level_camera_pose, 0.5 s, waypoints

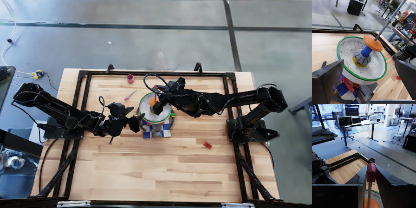R 6 685 392, -74 26 62, 65 1 76, 12. L -83 808 336, 72 35 60, 69 -45 -57, 79. Camera 1024, 1 91 42, 100 -1 0
R501671348426526562565501576012 L479702334572535560569455443079

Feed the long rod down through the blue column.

R501674348426526562564500577000 L480702334572535560569455443080
